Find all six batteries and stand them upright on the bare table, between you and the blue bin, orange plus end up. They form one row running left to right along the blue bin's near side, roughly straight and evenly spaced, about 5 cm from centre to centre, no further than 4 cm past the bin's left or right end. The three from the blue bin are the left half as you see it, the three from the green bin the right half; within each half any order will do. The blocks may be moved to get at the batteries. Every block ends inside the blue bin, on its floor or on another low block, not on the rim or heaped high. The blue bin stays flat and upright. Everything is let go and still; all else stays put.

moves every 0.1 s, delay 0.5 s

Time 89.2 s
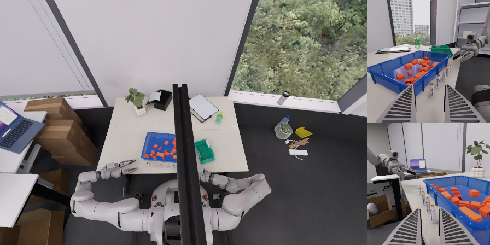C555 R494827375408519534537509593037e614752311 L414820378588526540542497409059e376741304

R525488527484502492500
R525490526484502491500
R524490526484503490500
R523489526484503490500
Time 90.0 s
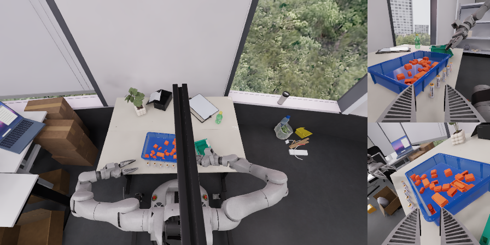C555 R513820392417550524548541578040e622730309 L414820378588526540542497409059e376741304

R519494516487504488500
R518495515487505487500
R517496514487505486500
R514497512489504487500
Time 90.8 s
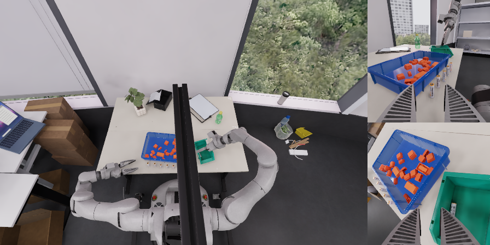C555 R533819406442582504572549549040e609714333 L414820378588526540542497409059e376741304

R502501503495502495500
R501502501495502495500
R501504500495503494500
R500504500495503494500
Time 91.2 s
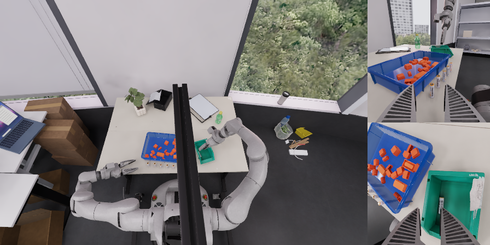C555 R539819410455589498581543540040e598711342 L414820378588526540542497409059e376741304

R502505500495503494500
R501505499496503495500
R500504498497501497500e486499506
R499502498e493497503
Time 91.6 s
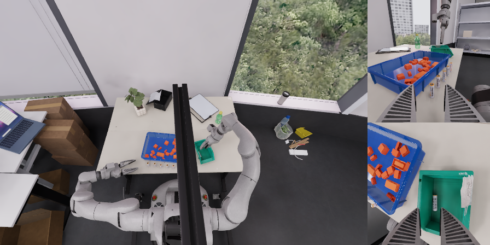C555 R541819412463593493587537534040e589712348 L414820378588526540542497409059e376741304

R494498503
R494498503
R495499502
R495499502
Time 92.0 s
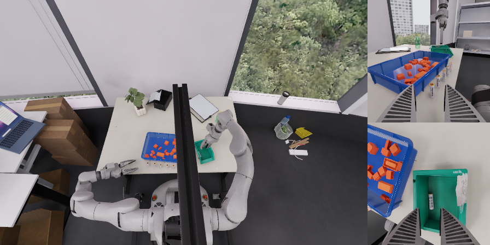C555 R543821412470595489591532528040e582714351 L414820378588526540542497409059e376741304

R496499501
R496499500
R497499500
hold
hold
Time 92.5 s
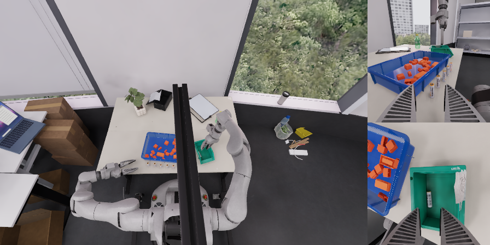C555 R544821412471595488591531527040e580713352 L414820378588526540542497409059e376741304

hold
R499506507501496498478
R498512514502491496478
R494525506501494497492
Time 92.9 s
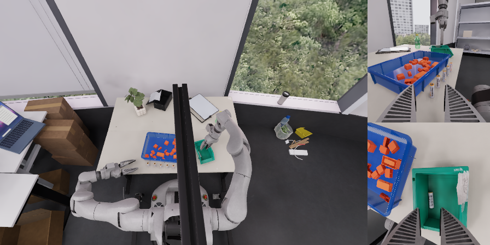C555 R542821412471595488591532528040e580713352 L414820378588526540542497409059e376741304

R492534497
R492536493
R491535494
R493528494
R494521495
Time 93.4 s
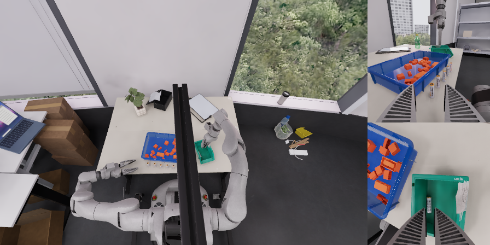C555 R541823416474596489590529534016e575717354 L414820378588526540542497409059e376741304

R496516497
R497514497
R498510498
R500507499
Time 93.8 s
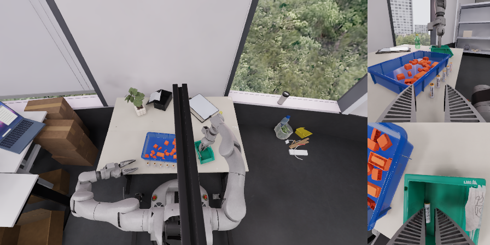C555 R539836414475596489590528535017e572724354 L414820378588526540542497409059e376741304

R501504499
R503504498
R506503499500499498500
R509503500
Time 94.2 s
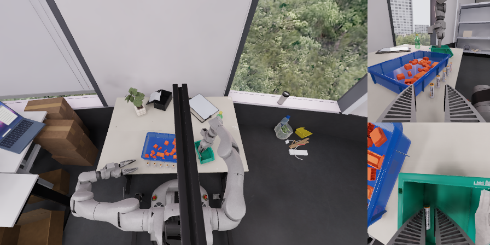C555 R537841414475596489590528535017e571728354 L414820378588526540542497409059e376741304

R508500500
R506497499e500489501
R502498497e500490501
R499498500
